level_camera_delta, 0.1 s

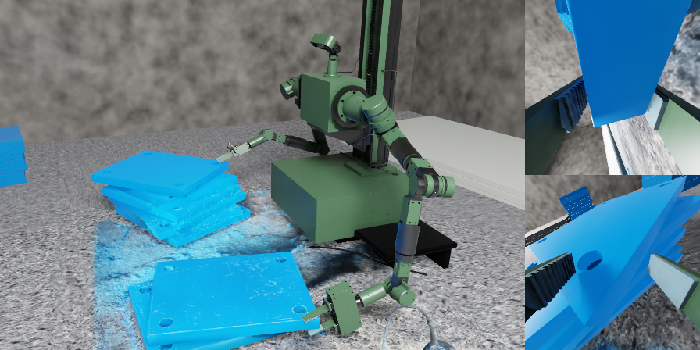R -215 720 2193, -87 37 -32, -21 31 93, 86. L 141 887 1136, -91 28 -30, 28 96 7, 49. Camera 965, 0 34 94, 100 0 0

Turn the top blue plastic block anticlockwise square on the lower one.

R500500500500500500499 L502496504500499501456
